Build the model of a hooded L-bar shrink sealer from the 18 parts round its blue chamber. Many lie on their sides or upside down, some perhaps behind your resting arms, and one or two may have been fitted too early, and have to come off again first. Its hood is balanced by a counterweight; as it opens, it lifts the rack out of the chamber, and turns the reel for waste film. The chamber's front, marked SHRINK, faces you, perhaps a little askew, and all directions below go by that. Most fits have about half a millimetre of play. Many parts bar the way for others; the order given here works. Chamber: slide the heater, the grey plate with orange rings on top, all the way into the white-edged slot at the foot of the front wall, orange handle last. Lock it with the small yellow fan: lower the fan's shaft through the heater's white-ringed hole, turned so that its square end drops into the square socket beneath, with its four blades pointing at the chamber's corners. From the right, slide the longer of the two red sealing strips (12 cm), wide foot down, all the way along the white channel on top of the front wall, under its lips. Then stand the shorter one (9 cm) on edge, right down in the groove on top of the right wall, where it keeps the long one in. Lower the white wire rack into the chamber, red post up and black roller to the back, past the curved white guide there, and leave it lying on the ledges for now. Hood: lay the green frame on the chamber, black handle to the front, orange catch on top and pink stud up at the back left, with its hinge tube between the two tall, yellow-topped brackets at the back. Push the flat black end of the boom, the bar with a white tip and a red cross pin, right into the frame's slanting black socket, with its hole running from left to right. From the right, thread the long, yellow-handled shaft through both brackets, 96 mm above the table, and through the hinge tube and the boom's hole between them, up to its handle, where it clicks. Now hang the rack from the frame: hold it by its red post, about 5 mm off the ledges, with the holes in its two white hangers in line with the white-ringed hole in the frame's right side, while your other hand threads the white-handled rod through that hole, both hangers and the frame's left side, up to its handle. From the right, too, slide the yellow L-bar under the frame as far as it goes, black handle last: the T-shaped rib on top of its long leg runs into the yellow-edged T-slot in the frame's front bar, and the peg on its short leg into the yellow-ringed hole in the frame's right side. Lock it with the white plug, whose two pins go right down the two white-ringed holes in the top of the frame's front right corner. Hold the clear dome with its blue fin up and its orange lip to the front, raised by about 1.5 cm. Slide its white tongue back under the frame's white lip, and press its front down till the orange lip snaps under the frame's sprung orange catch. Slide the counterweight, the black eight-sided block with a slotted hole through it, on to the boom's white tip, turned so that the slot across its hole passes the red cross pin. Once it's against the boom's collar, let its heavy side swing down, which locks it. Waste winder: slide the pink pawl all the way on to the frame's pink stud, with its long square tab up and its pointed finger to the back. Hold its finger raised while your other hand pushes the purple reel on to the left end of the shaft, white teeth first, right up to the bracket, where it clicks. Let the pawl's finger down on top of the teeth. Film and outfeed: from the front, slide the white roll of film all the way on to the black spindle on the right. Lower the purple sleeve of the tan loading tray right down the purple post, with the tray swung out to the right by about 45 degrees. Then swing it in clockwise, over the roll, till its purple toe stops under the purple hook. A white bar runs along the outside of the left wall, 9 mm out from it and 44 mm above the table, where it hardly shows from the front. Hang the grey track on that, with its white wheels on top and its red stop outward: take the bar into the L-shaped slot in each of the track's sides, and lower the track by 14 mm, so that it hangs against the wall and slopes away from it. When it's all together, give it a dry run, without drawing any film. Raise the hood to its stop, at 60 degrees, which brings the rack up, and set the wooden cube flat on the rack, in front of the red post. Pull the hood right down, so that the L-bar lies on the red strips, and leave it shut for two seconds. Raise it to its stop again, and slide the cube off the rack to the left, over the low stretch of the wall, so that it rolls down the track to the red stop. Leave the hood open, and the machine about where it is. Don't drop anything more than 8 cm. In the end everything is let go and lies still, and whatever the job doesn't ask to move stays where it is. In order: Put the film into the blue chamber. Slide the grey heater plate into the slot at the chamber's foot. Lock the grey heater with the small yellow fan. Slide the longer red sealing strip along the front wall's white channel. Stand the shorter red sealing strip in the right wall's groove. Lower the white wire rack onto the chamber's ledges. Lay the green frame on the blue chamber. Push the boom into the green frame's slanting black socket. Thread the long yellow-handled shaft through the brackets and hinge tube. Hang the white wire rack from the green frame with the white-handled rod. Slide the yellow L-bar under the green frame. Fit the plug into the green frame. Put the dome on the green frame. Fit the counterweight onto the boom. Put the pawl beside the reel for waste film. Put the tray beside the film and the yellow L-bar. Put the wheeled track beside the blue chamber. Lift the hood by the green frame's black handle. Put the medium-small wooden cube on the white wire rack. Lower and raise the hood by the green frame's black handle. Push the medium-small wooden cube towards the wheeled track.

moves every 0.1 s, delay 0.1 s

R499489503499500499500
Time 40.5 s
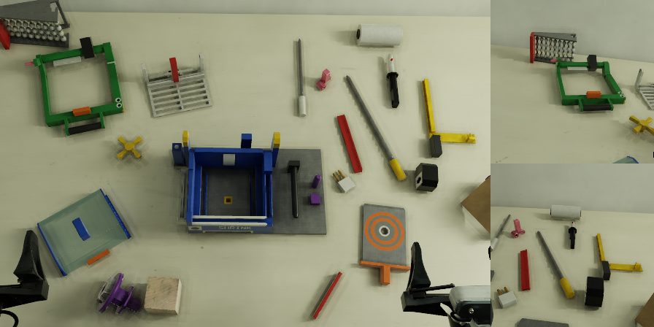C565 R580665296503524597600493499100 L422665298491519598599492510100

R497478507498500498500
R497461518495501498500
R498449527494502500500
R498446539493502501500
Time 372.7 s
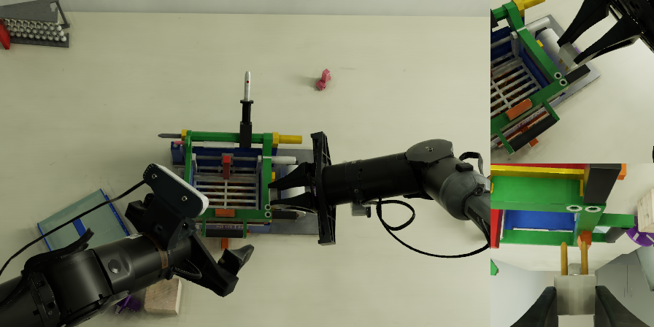C565 R518676317413549501501503400023 L499657300555569547576480439099

R497513497495501502490
R498512497496501502490
R498510496496500501490
R499509496496500501490
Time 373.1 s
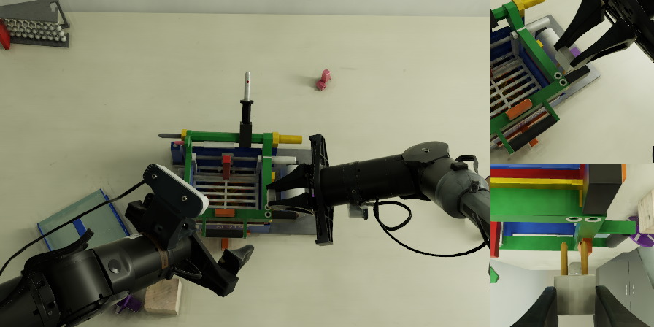C565 R518678317412548501500502400023 L499657300555569547576480439099

R499507496497500501490
R499507496497500501490
R499506497497500501490
R499506497497501501490
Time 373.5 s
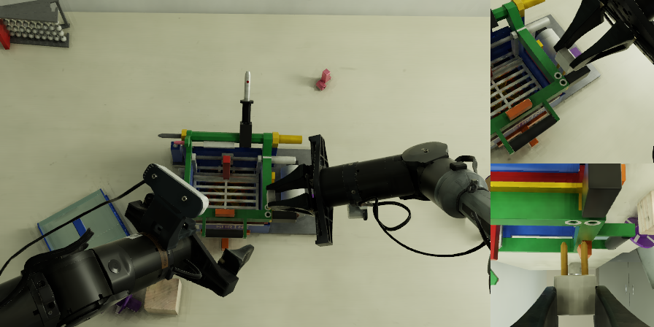C565 R518678317412548500500502400023 L499657300555569547576480439099

R499505497
R499503497
R499502499
hold
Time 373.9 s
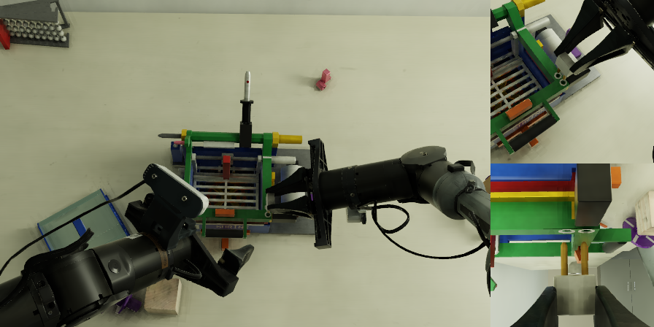C565 R517679316412547500500499400023 L499657300555569547576480439099

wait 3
R500501499499501499490
R500501499499502498490
R501504499499502498490
R501506501
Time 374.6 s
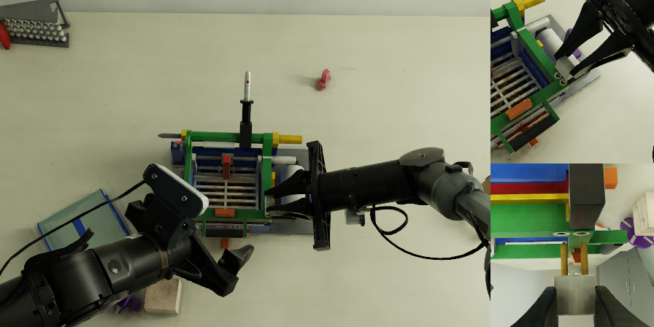C565 R517680315412548499500498400023 L499657300555569547576480439099

R502506502
R502505503
R503506503
R503507503
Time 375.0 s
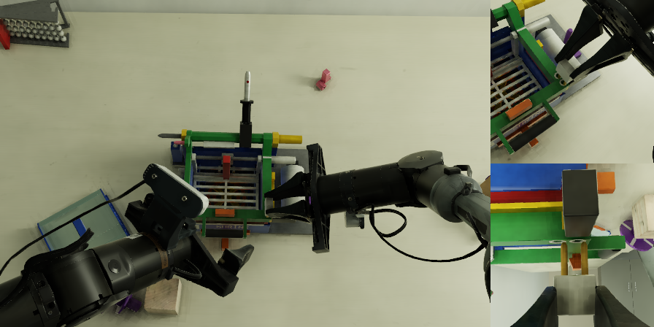C565 R517681315412548500499498400023 L499657300555569547576480439099

R503509503
R502512502
R502513501
R502515501
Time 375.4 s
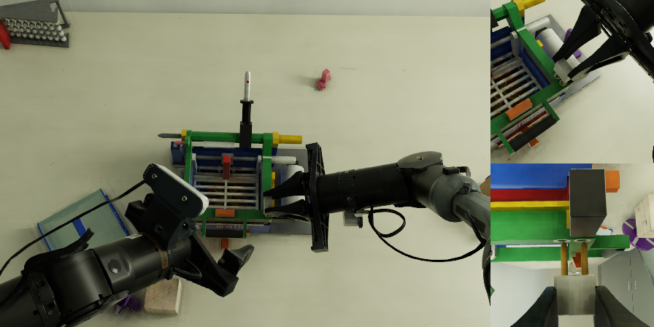C565 R516681316411546501499500400023 L499657300555569547576480439099

R503518501499501497490
R504520501499501496490
R500500500500500500490
R500500500
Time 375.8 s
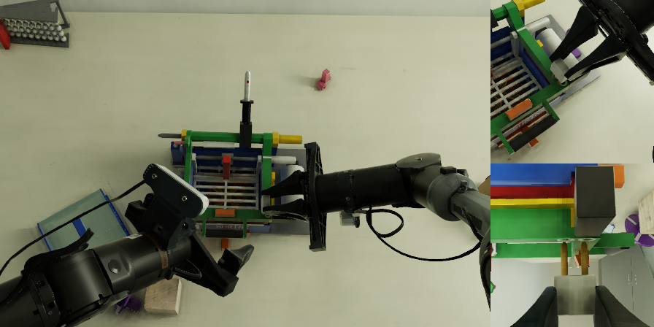C565 R516681316410544501499500400023 L499657300555569547576480439099

R501502500
R501502500
R504500500500500496490
R507497500499501493490
R506498500499501493490
R505498502501501494490
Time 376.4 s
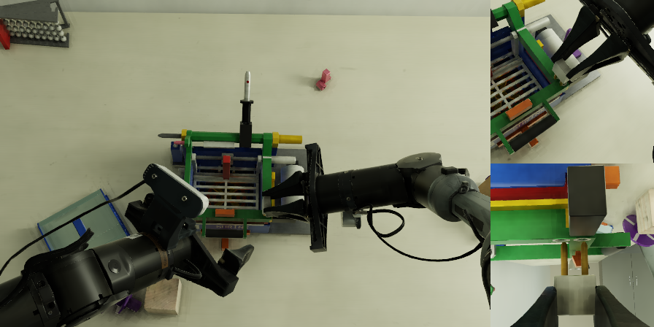C565 R517681315412547500499497400023 L499657300555569547576480439099

R503498504502501497490
R502498504502501498490
R502498505503501498490
R502498505503501498490
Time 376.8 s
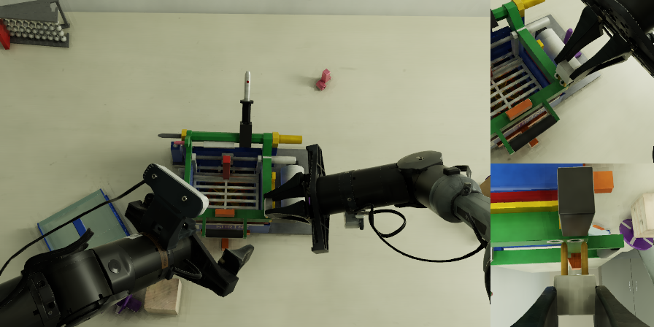C565 R517681315412548500498497400023 L499657300555569547576480439099

R502498504
R501498503
R500498502
hold
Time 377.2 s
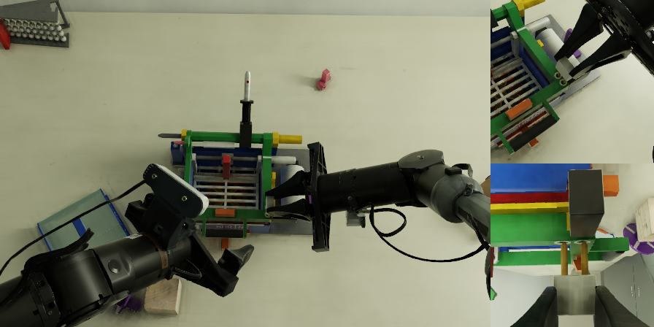C565 R517681316413549501498499400023 L499657300555569547576480439099

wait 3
R500501500
R500502500499500500490
R500503500
R500504500
R500506500
R500508500
R500511500
R500513500
R500513499
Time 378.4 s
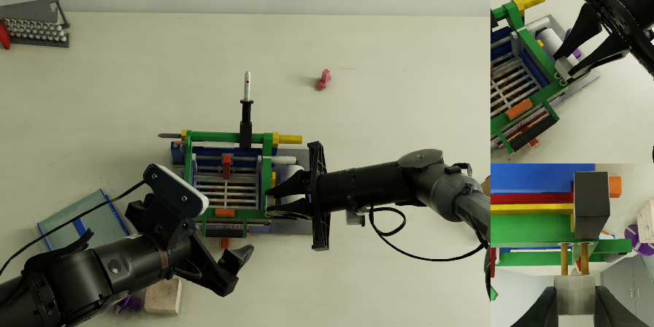C565 R517682316413549501499500400023 L499657300555569547576480439099

R500514499
R500515500
R500516500497502499490
R500515500
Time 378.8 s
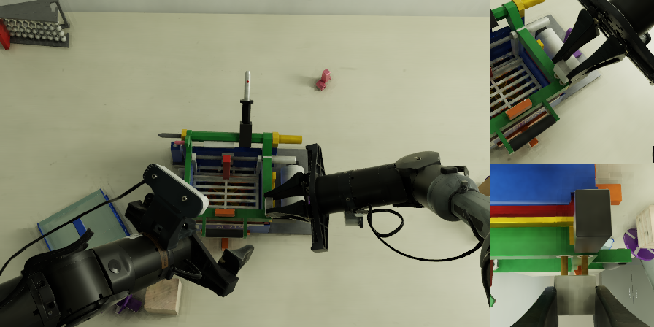C565 R517684316413550501499499400023 L499657300555569547576480439099

R500512499
R500509499
R500507499
R500507499
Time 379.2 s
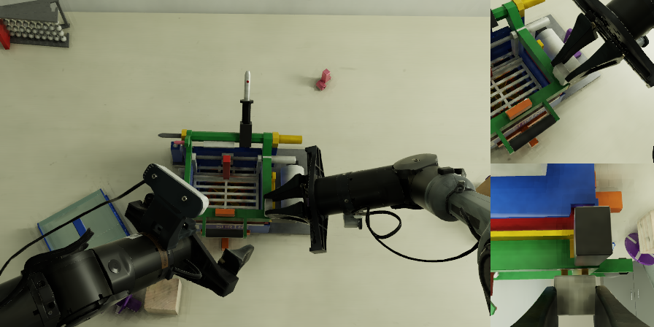C565 R517685316413550501498499400023 L499657300555569547576480439099

R500507499
R500507499
R500506499
R500504499
R500503499
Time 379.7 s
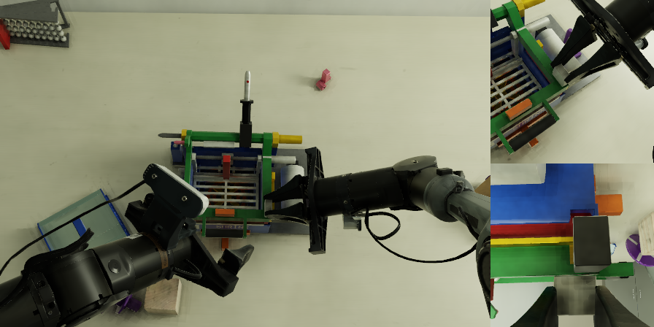C565 R517686316413550502497499400023 L499657300555569547576480439099

R500503500
R500503499499500500515
R500503499499500500515
R500503500499500500512
